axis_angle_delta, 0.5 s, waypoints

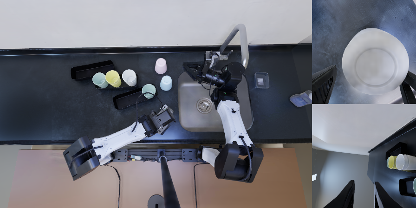R 386 -136 299, 42 90 -6, 9 -11 -99, 25. L 182 -25 66, 23 -17 -96, -66 -75 -3, 75. Camera 89 -20 875, 23 1 -97, 0 -100 -2

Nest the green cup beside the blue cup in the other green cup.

right position: 0.0 0.0 0.0; rotation: -0.40 -0.91 0.08 0.1; gripper: 2.6
left position: 4.7 0.4 9.2; rotation: -0.95 -0.26 -0.16 7.0; gripper: 7.6
